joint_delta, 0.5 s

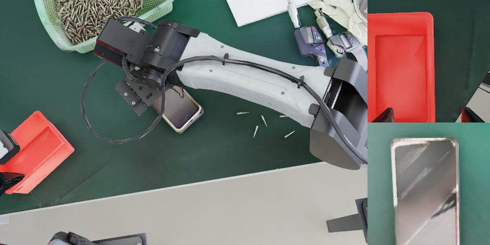R joints 57 136 127 -62 8 23, 316 127 99, 30 19 -93, 54 -84 0, 98. L joints 49 77 61 -79 26 106, 181 407 141, 28 -35 -90, -83 -56 -4, 46. Camera -3 20 839, 29 9 -95, -14 -98 -13

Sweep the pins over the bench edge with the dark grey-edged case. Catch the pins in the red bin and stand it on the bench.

R495549501507483492500 L448493412621428431499
